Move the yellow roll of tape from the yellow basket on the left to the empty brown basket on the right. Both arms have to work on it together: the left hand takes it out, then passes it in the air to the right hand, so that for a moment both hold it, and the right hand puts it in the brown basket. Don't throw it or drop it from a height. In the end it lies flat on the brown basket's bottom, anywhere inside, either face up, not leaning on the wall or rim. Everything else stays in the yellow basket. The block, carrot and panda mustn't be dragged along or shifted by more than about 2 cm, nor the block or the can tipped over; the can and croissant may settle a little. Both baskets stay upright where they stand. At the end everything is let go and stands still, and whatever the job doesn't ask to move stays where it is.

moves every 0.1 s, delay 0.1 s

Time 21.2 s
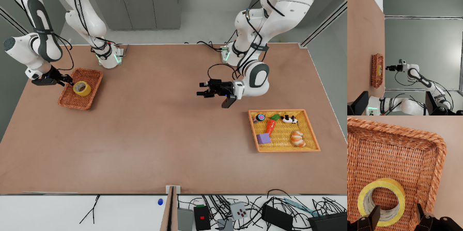C571 R310706381503600499400503496069e359569460 L527658341400500498500400500089e620573424

R497473515501502503514
R496485515502502503500
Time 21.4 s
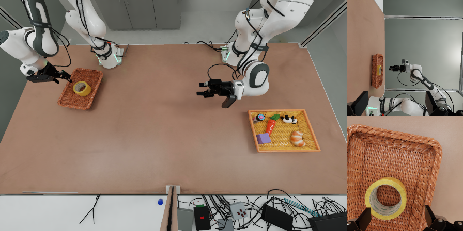C571 R310700381503600498400503496088e362569466 L526658341400500498500400500089e620573424

R495491515503502503500
R494492515503502503500
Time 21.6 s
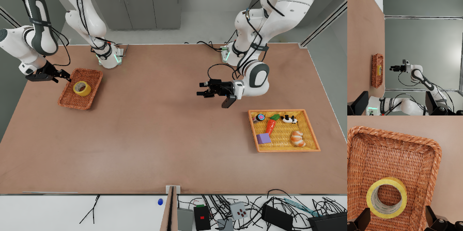C571 R311699381503600498400503496089e363570467 L526658341400500498500400500089e620573424

R494492515503502503500
R495492512502502503500
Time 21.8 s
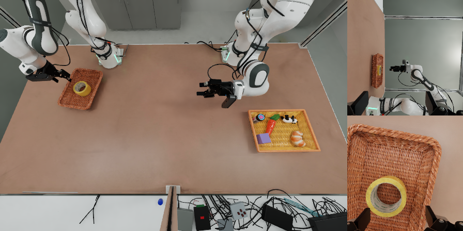C571 R310699382502600499400502496089e363570467 L526658341400500498500400500089e620573424

R498491508
R501493504
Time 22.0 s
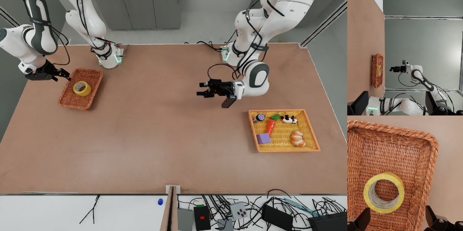C571 R309699384501600501400501497089e364570468 L526658341400500498500400500089e620573424

R503497502
R503500501
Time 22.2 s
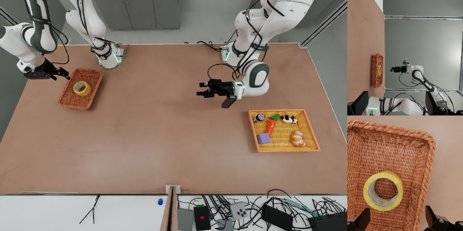C571 R309697384500600500400500498089e365570470 L526658341400500498500400500089e620573424

R502503501
R501504500
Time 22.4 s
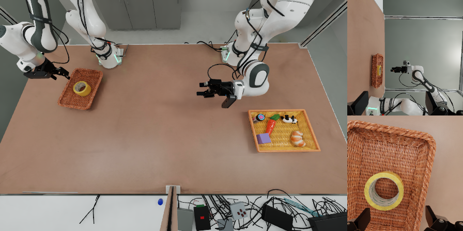C571 R309697384500600500400500498089e366570471 L526658341400500498500400500089e620573424

R499503499
R499502498
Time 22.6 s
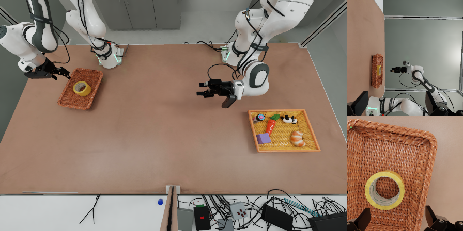C571 R310697385500600501400500498089e366570471 L526658341400500498500400500089e620573424

R498501498
R498501498
R498501498
R498501498
R499501498
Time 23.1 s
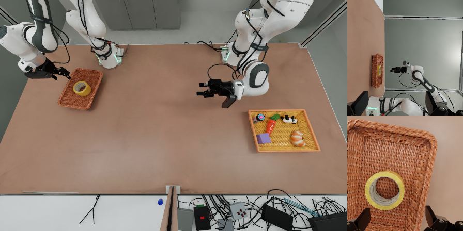C571 R310697385500600500400500498089e366570471 L526658341400500498500400500089e620573424

R499501499
hold
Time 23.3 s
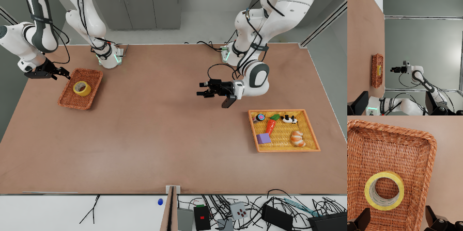C571 R309697385500600500400500498089e366570471 L526658341400500498500400500089e620573424

hold
hold
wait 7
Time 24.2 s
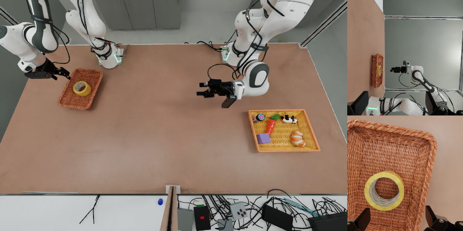C571 R309697385500600500400500498089e365570470 L526658341400500498500400500089e620573424

hold
hold
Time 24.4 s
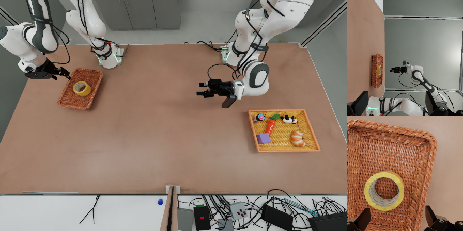C571 R309697385500600500400500498089e365570470 L526658341400500498500400500089e620573424

hold
hold
